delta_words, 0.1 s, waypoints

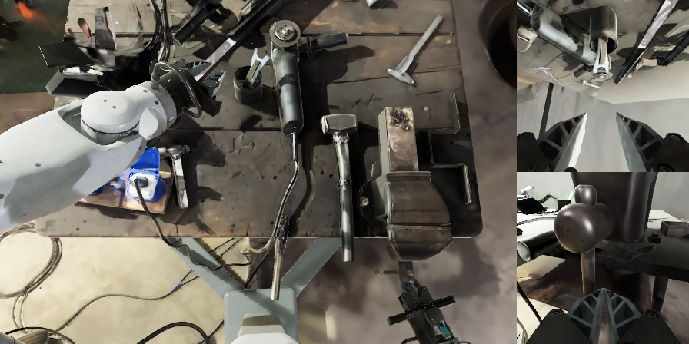R 311 892 11, -29 26 92, 95 -1 30, 0. L -77 649 370, 53 51 68, -81 5 59, 31. Camera 888, 0 97 26, 100 0 0

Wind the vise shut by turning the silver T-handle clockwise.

R left 37 up 7 away 1 tipaway 0 L tipaway 0 open 1
